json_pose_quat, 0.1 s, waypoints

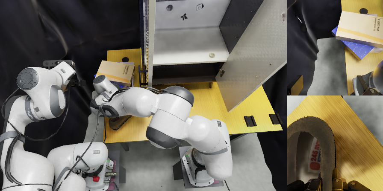R 302 189 72, -18 -10 -98, 62 77 -19, 15. L 350 355 401, 49 0 -87, -3 -100 -2, 88. Camera -124 8 1118, 47 -1 -88, -6 -100 -2
{"right": {"position": [0.302, 0.189, 0.072], "rotation": [0.067, -0.334, -0.937, 0.076], "gripper": 0.015}, "left": {"position": [0.350, 0.355, 0.401], "rotation": [0.004, -0.967, 0.018, -0.255], "gripper": 0.088}}

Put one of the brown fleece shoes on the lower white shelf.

{"right": {"position": [0.304, 0.183, 0.082], "rotation": [0.060, -0.335, -0.936, 0.090], "gripper": 0.000}}
